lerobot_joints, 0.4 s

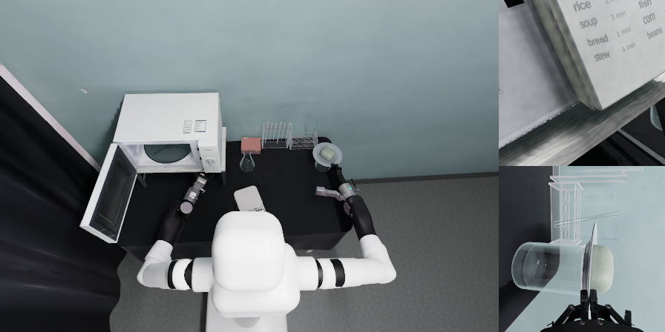R joints 11 59 -26 -72 -32 -12 -13, 574 -431 133, 96 20 -18, 17 4 98, 3. L joints -12 36 27 -81 -16 -8 0, 571 240 106, 94 -30 -12, -33 -87 -37, 69. Camera -133 32 1368, 50 -2 -87, -1 -100 1
{"right_j1.pos": 11.2, "right_j2.pos": 58.9, "right_j3.pos": -26.0, "right_j4.pos": -72.2, "right_j5.pos": -31.8, "right_j6.pos": -11.9, "right_j7.pos": -12.7, "right_grip.pos": 5, "left_j1.pos": -12.0, "left_j2.pos": 35.5, "left_j3.pos": 26.8, "left_j4.pos": -81.2, "left_j5.pos": -15.5, "left_j6.pos": -7.6, "left_j7.pos": 0.2, "left_grip.pos": 100}

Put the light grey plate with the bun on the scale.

{"right_j1.pos": 10.1, "right_j2.pos": 61.4, "right_j3.pos": -24.4, "right_j4.pos": -75.7, "right_j5.pos": -29.7, "right_j6.pos": -10.6, "right_j7.pos": -11.1, "right_grip.pos": 0, "left_j1.pos": -12.0, "left_j2.pos": 35.5, "left_j3.pos": 26.8, "left_j4.pos": -81.2, "left_j5.pos": -15.5, "left_j6.pos": -7.6, "left_j7.pos": 0.2, "left_grip.pos": 100}
